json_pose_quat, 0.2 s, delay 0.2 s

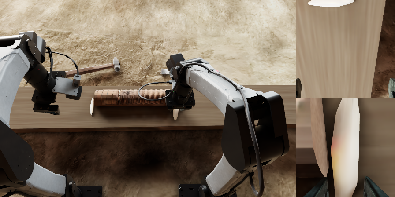R 306 -141 380, -2 -1 -100, 1 -100 1, 40. L 298 282 468, 1 -2 -100, -100 -1 -1, 96. Camera 2 1 1015, 48 -4 -88, -2 -100 4
{"right": {"position": [0.306, -0.141, 0.380], "rotation": [0.003, 1.000, 0.005, -0.011], "gripper": 0.040}, "left": {"position": [0.298, 0.282, 0.468], "rotation": [0.004, 0.709, -0.705, 0.013], "gripper": 0.096}}

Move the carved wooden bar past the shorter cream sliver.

{"right": {"position": [0.307, -0.140, 0.393], "rotation": [-0.002, 1.000, 0.005, 0.009]}}
